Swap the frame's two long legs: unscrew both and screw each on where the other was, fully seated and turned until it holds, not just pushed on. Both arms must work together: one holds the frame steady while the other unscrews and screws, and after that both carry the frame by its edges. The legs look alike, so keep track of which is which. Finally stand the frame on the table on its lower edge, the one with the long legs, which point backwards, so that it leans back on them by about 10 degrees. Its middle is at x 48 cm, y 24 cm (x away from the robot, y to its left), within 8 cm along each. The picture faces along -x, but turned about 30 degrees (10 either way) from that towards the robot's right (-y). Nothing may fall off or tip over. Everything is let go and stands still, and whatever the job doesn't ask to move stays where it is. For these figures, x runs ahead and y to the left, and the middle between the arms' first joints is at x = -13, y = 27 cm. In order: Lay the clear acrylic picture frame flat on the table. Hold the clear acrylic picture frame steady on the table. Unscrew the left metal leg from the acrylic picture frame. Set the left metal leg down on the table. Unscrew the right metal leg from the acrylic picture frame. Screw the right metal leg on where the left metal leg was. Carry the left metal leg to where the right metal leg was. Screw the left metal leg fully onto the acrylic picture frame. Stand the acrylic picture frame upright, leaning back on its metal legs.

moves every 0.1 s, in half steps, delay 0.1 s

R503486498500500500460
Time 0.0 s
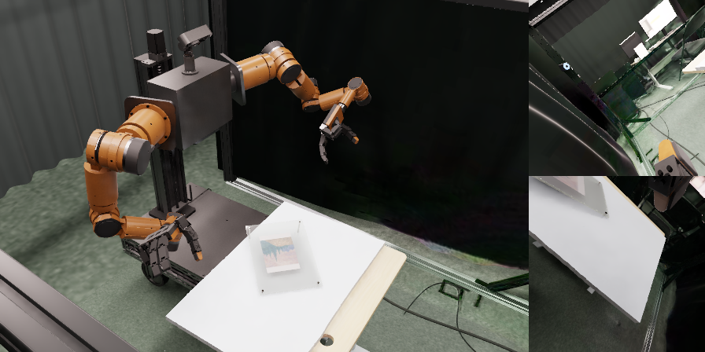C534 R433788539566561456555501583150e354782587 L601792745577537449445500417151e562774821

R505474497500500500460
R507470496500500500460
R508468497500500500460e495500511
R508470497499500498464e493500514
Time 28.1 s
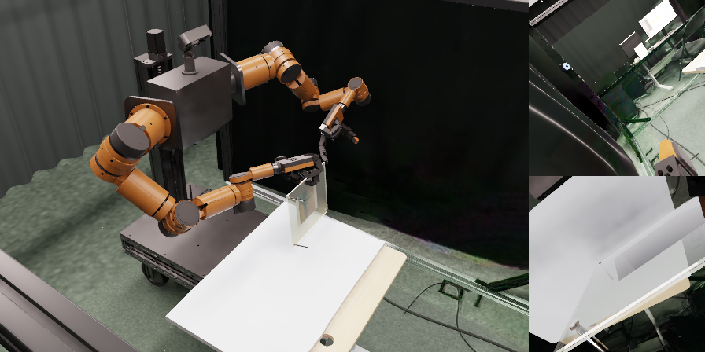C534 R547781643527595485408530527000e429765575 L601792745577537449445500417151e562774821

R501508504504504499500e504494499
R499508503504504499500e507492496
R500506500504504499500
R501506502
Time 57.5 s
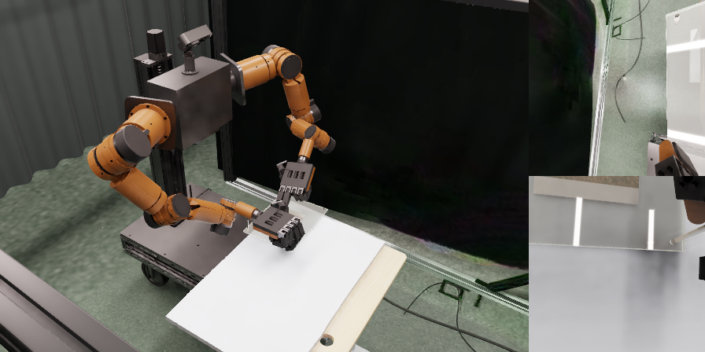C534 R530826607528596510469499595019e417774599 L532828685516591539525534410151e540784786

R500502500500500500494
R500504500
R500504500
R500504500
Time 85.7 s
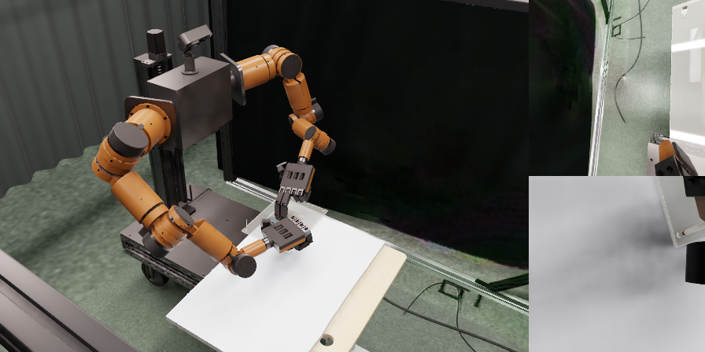C534 R527828609508596527400506507000e428755555 L532829685516591539525534410151e543783787

hold
hold
hold
hold
hold
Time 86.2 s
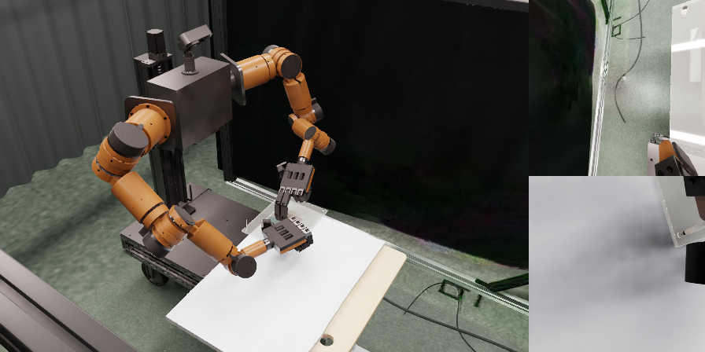C534 R527828608506596529400505507000e428755555 L532829685516591539525534410151e543783787

R500498500
R500496500
hold
R500496500
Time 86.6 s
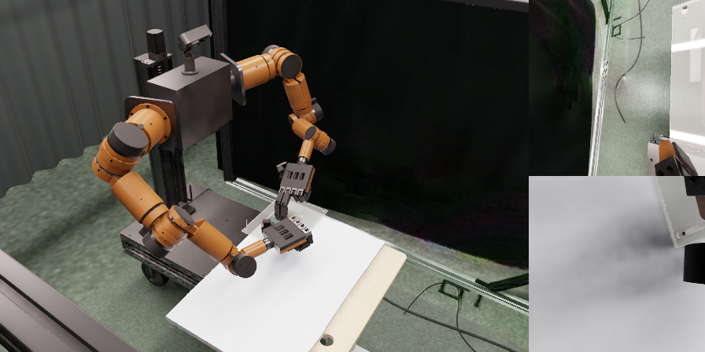C534 R527828608506596529400505507000e428755554 L532829685516591539525534410151e543783787

R500494500
R500494500
hold
R502496499
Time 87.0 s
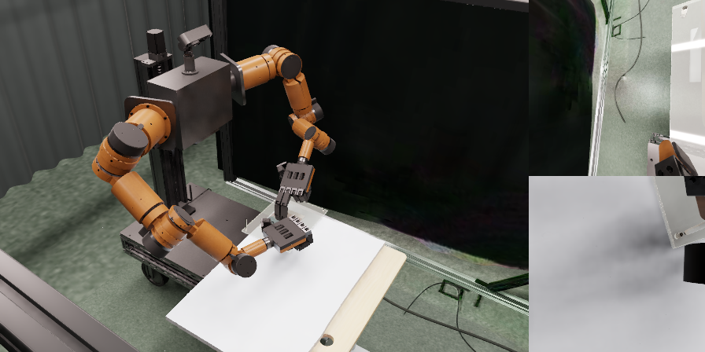C534 R527827609506596529400505507000e428754554 L532829685516591539525534410151e543783787

R502496499
R500496500
R500494500
R500496500
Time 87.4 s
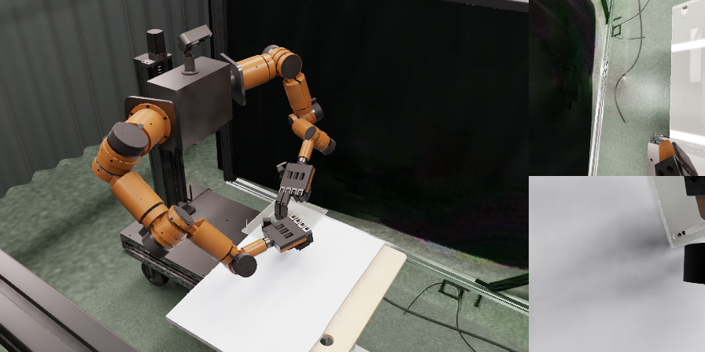C534 R527826608506596529400505507000e428754553 L532829685516591539525534410151e543783787

R500496500
R500494500
R500494500
R500496500e493506497
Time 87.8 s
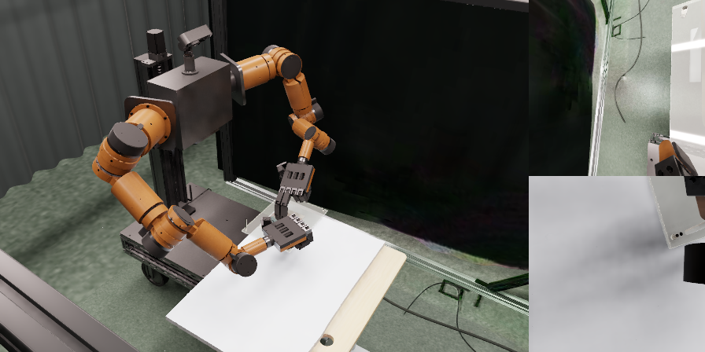C534 R527825608506596529400505507000e428753552 L532829685516591539525534410151e543783787

R500496500e492506498
R501492502
R500494500
R500494500
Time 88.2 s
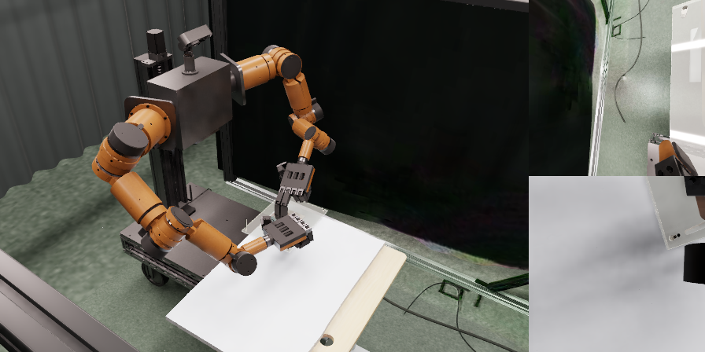C534 R527824609506596529400505507000e427753551 L532829685516591539525534410151e543783787

hold
hold
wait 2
R477478491500502500500
R454458485498506501500
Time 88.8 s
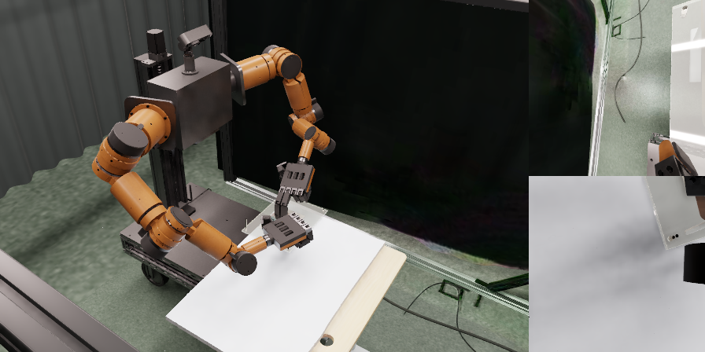C534 R526823608507596528400505507000e426752549 L532829685516591539525534410151e543783787

R459472486
R470492491
R473500492
R474500491500502500500
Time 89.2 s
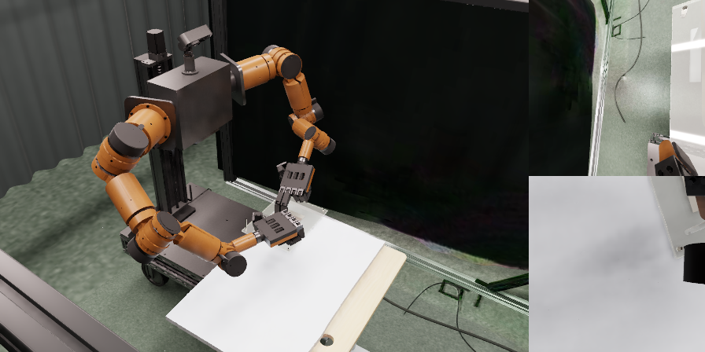C534 R518818606507596528401504509000e418749539 L532829685516591539525534410151e543783787

R474500491
R473500492499502503500
R482500495
R482500495
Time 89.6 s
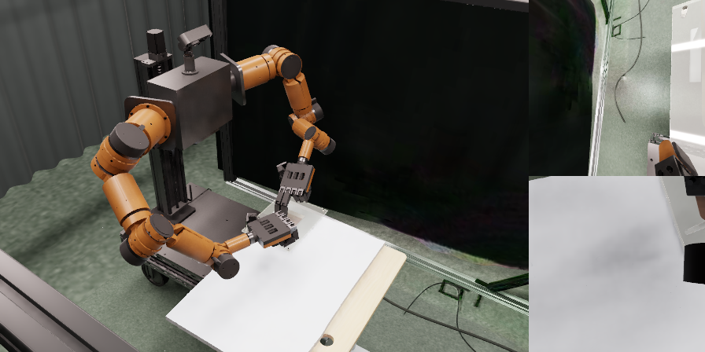C534 R513818604506596527401504511000e413748535 L532829685516591539525534410151e543783787

R476500492500502500500
R473502492
R473502492
R473502492500502500500
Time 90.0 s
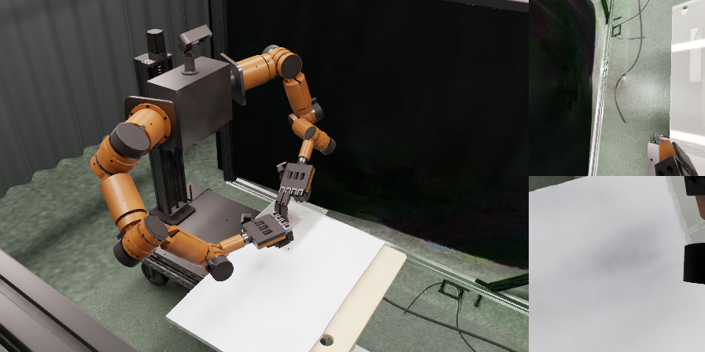C534 R508818603507596527401504512000e409748533 L532829685516591539525534410151e543783787

R473502492
R482502495
R482502495
R476502492498502501500
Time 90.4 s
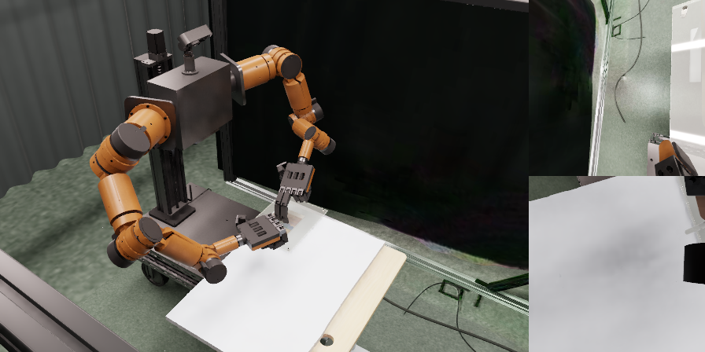C534 R502819601507596527401504512000e405748531 L532829685516591539525534410151e543783787

R474504491
R474504494
R474504494
R473504492500502500500
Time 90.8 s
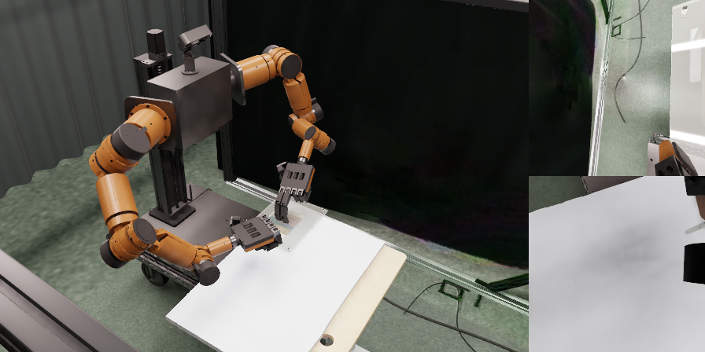C534 R497820600507596526401503513000e401748529 L532829685516591539525534410151e543783787

R481502493
R482504495
R477506494500502500500
R474506494
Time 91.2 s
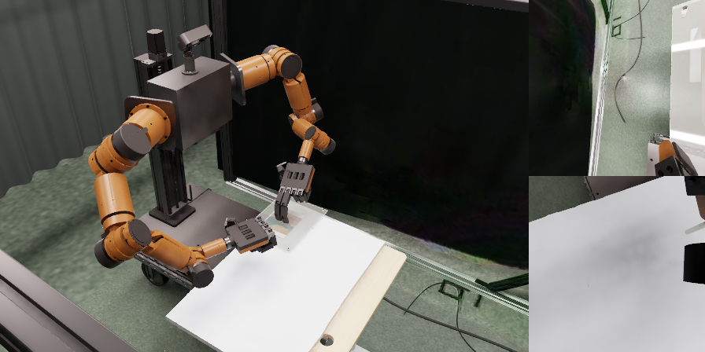C534 R493820598507596526401504514000e398747528 L532829685516591539525534410151e543783787

R476506492499502503500
R478506493
R479504495
R481504493500502500500
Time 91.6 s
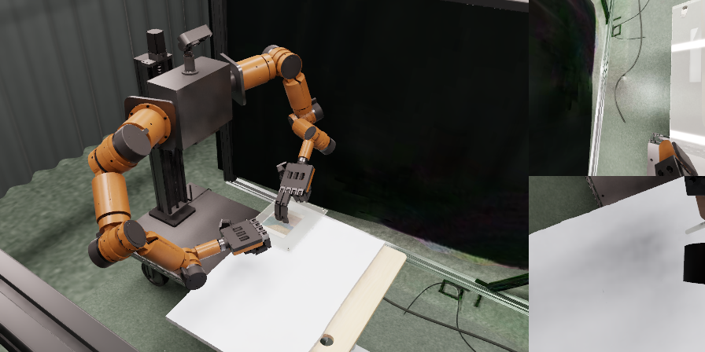C534 R488822597506597525401503516000e394747526 L532829685516591539525534410151e543783787

R488504496
R492508498
R492510498
R492510498
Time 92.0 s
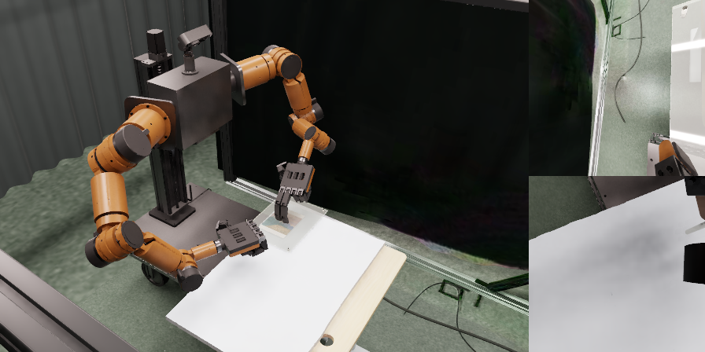C534 R485823596507597525401503516000e392747526 L532829685516591539525534410151e543783787

R493510497
R494510499
R494508499
R494508499
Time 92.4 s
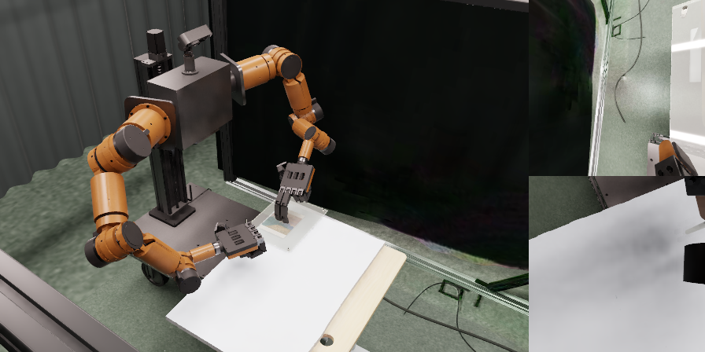C534 R484825595507597525401503516000e392748527 L532829685516591539525534410151e543783787

R494508499
R496506501
R496506501
R497506499
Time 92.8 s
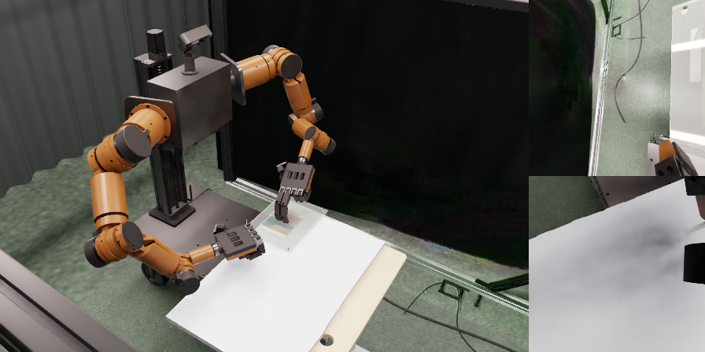C534 R483826595507597525401503516000e392749527 L532829685516591539525534410151e543783787

R497504499
R496504501
R497504499
R497504499
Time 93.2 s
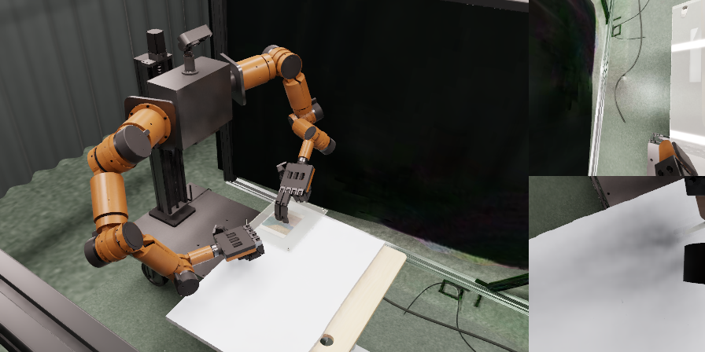C534 R482827595507597525401503516000e391749527 L532829685516591539525534410151e543783787

R497504499
R497504499
R497504499
R496504501
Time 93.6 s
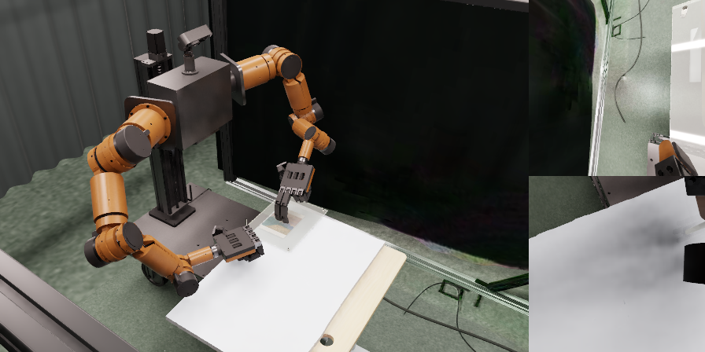C534 R482828595507597525401503516000e391750527 L532829685516591539525534410151e543783787

R496504501
R497504499
hold
hold
